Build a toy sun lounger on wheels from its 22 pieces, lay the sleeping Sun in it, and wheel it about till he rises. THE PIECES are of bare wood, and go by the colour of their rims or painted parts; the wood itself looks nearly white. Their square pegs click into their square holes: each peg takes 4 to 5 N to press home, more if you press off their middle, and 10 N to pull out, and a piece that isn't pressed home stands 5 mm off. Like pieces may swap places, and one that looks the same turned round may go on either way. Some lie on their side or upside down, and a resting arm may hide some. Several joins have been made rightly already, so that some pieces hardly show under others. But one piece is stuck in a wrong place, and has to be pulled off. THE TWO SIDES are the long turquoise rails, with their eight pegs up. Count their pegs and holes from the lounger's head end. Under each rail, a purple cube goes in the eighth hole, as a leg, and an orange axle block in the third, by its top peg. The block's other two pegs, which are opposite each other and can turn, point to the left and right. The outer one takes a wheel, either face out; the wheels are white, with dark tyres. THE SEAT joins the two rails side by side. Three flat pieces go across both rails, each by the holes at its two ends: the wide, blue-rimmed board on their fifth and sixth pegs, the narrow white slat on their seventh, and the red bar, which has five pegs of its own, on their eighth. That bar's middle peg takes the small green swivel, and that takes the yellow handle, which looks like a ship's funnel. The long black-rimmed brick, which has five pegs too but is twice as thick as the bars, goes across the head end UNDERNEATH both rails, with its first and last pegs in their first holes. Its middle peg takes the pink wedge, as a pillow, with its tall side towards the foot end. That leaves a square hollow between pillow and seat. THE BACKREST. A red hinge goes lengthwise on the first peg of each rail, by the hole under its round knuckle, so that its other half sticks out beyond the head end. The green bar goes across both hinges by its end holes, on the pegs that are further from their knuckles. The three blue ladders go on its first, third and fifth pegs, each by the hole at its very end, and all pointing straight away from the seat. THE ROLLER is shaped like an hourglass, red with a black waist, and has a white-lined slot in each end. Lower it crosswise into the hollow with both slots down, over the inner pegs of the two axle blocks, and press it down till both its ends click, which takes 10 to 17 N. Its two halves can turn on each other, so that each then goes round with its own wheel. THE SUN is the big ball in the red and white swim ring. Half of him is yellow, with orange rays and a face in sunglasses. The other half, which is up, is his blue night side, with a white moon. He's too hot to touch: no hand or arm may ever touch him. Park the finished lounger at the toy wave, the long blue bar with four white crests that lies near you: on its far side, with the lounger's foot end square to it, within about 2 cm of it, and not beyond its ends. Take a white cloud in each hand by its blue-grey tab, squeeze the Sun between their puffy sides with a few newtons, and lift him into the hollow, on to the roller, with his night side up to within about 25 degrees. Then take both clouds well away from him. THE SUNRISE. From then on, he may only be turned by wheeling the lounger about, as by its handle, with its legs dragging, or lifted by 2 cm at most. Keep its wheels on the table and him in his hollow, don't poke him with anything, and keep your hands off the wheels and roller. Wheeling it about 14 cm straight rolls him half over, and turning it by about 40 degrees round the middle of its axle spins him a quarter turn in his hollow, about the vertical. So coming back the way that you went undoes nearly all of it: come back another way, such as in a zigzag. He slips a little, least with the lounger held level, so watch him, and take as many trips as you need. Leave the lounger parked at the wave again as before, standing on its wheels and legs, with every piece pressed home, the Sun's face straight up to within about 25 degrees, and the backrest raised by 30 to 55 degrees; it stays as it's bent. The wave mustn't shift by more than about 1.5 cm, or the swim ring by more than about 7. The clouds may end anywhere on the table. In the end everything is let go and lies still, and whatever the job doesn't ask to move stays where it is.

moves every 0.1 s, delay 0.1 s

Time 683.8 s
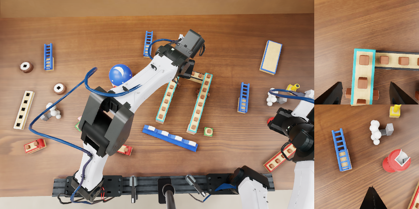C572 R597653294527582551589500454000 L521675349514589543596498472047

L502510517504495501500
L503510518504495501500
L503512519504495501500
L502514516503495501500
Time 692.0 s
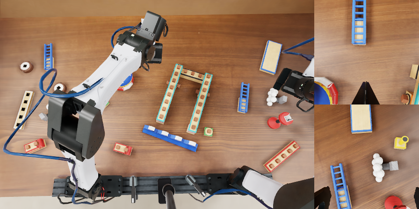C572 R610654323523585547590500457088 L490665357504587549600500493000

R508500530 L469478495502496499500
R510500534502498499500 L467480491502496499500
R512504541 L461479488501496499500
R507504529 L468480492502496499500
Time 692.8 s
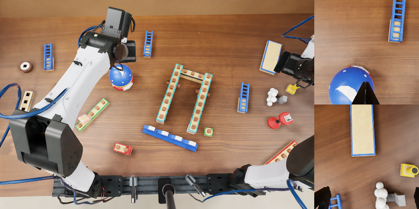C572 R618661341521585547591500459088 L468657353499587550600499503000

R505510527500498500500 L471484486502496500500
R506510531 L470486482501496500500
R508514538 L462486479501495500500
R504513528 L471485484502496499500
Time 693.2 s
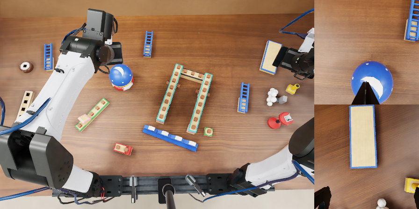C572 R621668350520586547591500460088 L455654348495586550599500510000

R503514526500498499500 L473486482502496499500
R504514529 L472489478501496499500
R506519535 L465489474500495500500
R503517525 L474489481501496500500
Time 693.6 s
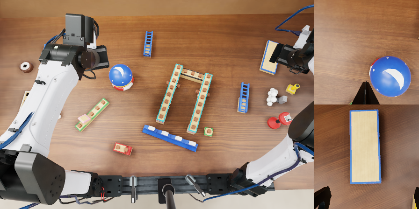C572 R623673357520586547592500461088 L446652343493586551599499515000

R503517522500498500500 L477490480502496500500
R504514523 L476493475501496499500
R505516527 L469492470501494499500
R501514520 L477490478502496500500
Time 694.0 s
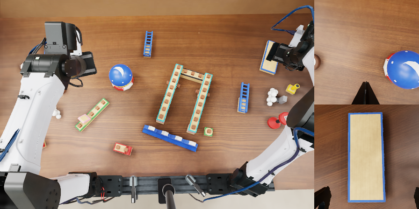C572 R625681362519587546592500461088 L437650336489585551598500521000

R499513517 L479492476502496500500
R499509517 L478496472501496500500
R500509519 L473497466501494500500
R499508515 L481495475501496500500
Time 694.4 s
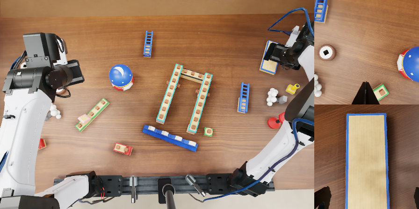C572 R626686366519587546592500462088 L429648328485585551596500528000

R498505511 L484497474501496500500
R498500510 L483500470500495499500
R498496510 L478501462500493500500
R498497509 L485498473501495500500
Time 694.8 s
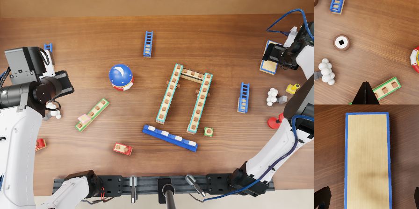C572 R626688367519587546592500462088 L421648319482584550594500535000

R497498509 L488501472501496500500
R497498508 L487505468501495500500
R498499507 L484507460501493500500
R499500504 L490502471501495500500
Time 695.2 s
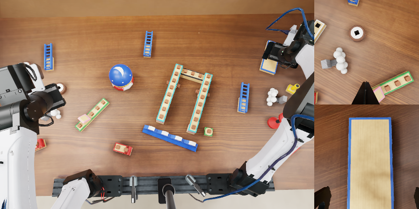C572 R626687369519586547593500463088 L415649309477583550591500542000

L493504475501496500500
L495507477500497499500
L494508475500496499500
L496505478500497500500
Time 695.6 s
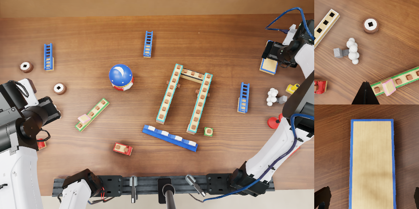C572 R625687369519586547593500463088 L412651300473583549588500548000

L498504484500498500500
L500504487500498499500
L500505488
L500505488500498499500
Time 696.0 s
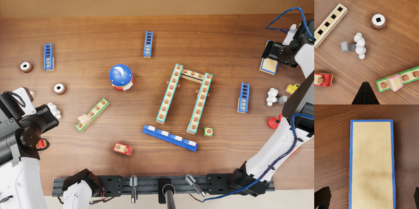C572 R625687369519586547593500463088 L410652294471582549586501551000

L500504489
L501504490500499499500
L500504490500498499500
L501504492
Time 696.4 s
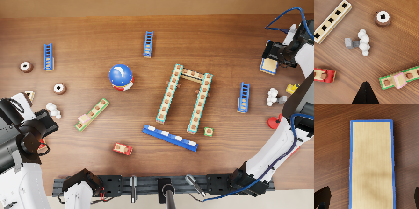C572 R625687369519586547593500462088 L410653291469582548585501553000

L501502494
L502502496
L502501497
L502501498
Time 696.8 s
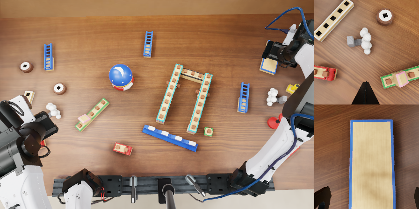C572 R625687369519586547593500462088 L409653290469582548584501554000

L502501498
L501501499
hold
R506505508499500500500
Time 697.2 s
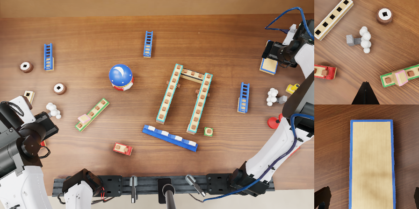C572 R625687369519586547593500462088 L410654290469582548584500554000

R512510516
R510511512
R504517501497500501500
R500518495497500501500
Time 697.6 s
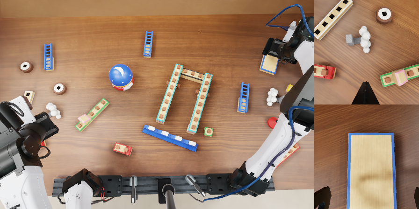C572 R628690375519586548593500462088 L410654290470582548584500554000

R500517495
R500516494
R499519492496500501500
R498522490495500502500
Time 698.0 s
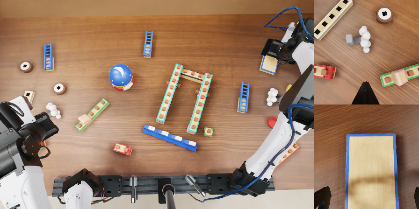C572 R628692376520585549593500462088 L410654290470582548584500554000

R498524490495500502500
R498520491496500502500
R500512494498500501500
R500507496499500500500
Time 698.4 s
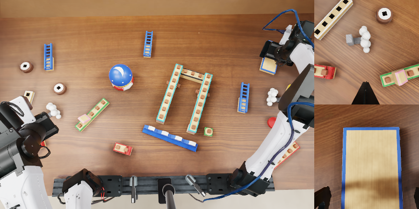C572 R628695375519586547593500462088 L410654290470582548584500554000

R500507495
R499508494
R499508493
R499508493
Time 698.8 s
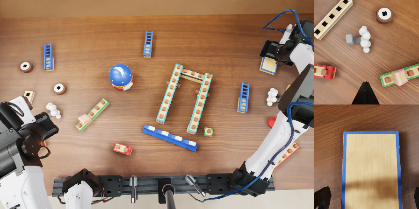C572 R629695376520585548593500462088 L410654290470582548584500554000

R499508493
R499508493
R499508493
R499508493
R499506495
R499503497
R500502498
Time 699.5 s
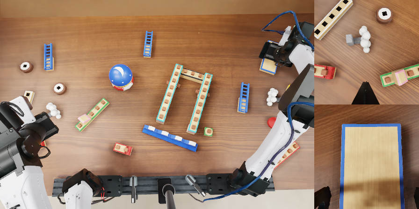C572 R628697375519586547593500462088 L410654290470582548584500554000

R500501499
hold
R500499501500500500460
R500499500500500500460
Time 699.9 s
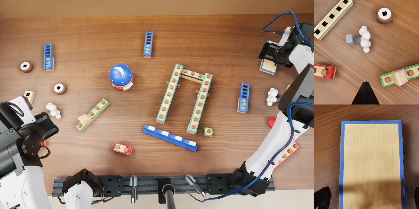C572 R628697374519587546593500462067 L410654290470582548584500554000

R500499500500500500460
R500499500500500500460
R500499501501500500460
R500499501501500500460
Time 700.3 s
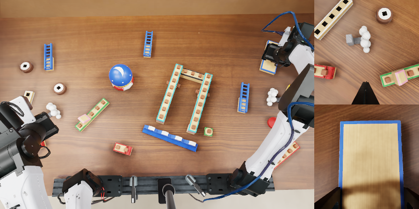C572 R628697374519587546593500462063 L410654290470582548584500554000

R500495500
R500490500
R500481500
R500473500
R500466501
R501460503
R502462506504500498490
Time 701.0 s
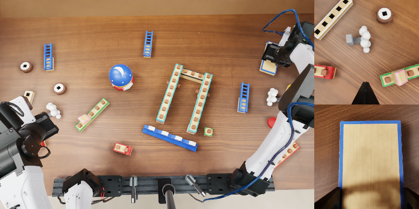C572 R627697373517589543593500462063 L410654290470582548584500554000

R503464509506500498490
R504465511507500497490
R505465511507500497490
R505465511507500497490
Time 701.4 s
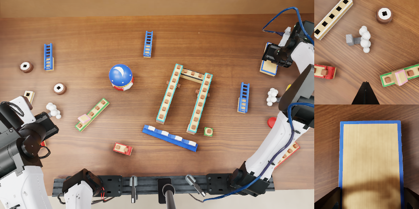C572 R627696372517590541593500462063 L410654290470582548584500554000

R505465511507500497490
R504467510507500497490
R503473508506500498490
R502484505503500499490
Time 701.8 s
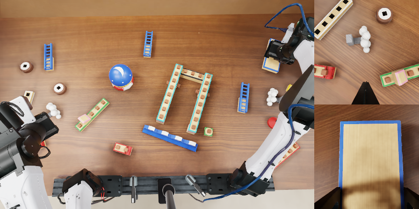C572 R628690374518588545593500462063 L410654290470582548584500554000

R500496502
R499505498
R499507498
R499507498
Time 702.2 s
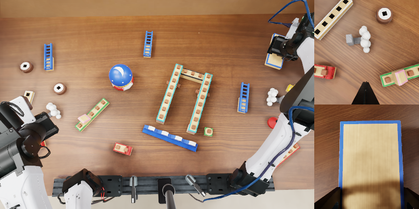C572 R628686375519586547593500462063 L410654290470582548584500554000

R499506498
R499506498
R499506498
R499506498
R499506498
R499506498
R485503499499495500490
R470501500498490500490
R460497499498486500490
R452486502500483499490
R452478502502482499490
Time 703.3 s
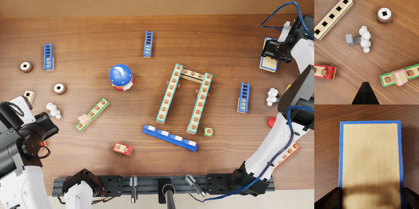C572 R621690374515588544595499469063 L410654290470582548584500554000

R454476499502482500490
R454479496501482500490
R455484494500482500490
R453486492500481500490
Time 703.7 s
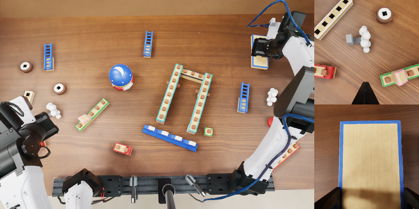C572 R607685374508588546599499486063 L410654290470582548584500554000

R453486490500481500490
R455486489501482501490
R455485488501482501490
R455486487501481501490
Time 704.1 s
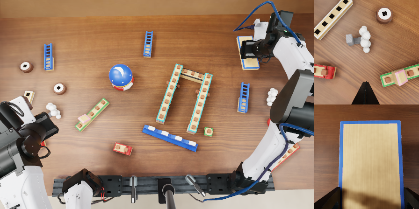C572 R593682371500589545600498503063 L410654290470582548584500554000

R456487486501482501490
R456488484501481501490
R455489482501481501490
R458489482501482501490
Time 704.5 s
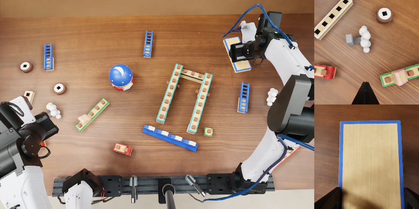C572 R580680367492589544598499520063 L410654290470582548584500554000

R458489480501481501490
R458490477500481501490
R461491477500482501490
R460491476501481502490
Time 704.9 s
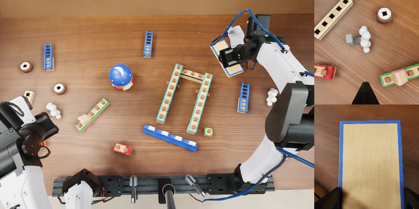C572 R567678361484590542593499537063 L410654290470582548584500554000

R460492474501481502490
R463492474501482502490
R462492473501481502490
R463493470501481502490
